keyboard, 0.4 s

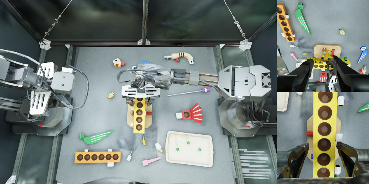R 6 697 175, 0 97 -24, -100 0 1, 59. L -242 514 151, 31 95 -1, 1 1 100, 32. Camera 828, 0 95 32, 100 0 0

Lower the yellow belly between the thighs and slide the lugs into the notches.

R> d1 r9
